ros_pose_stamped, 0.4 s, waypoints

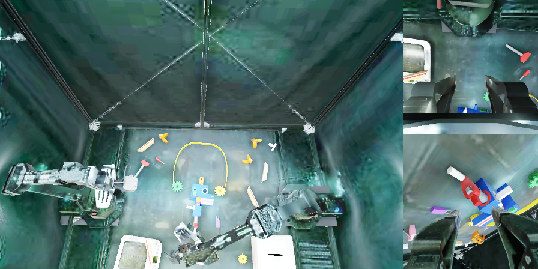R -117 28 95, 52 -9 -85, 65 69 32, 35. L 1 336 276, 1 -8 -100, 100 2 1, 40. Camera -226 20 1231, 44 -2 -90, 1 -100 2
right_pose: {position: {x: -0.1166, y: 0.0277, z: 0.0954}, orientation: {x: 0.388, y: 0.879, z: 0.066, w: 0.268}}
right_gripper: {position: 0.0349}
left_pose: {position: {x: 0.0013, y: 0.3357, z: 0.2758}, orientation: {x: 0.701, y: 0.712, z: -0.026, w: 0.033}}
left_gripper: {position: 0.0398}

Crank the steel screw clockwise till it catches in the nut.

right_pose: {position: {x: -0.1211, y: 0.0278, z: 0.1010}, orientation: {x: 0.520, y: 0.806, z: 0.114, w: 0.258}}
right_gripper: {position: 0.0356}
left_pose: {position: {x: 0.0013, y: 0.3357, z: 0.2758}, orientation: {x: 0.700, y: 0.712, z: -0.026, w: 0.034}}
left_gripper: {position: 0.0406}
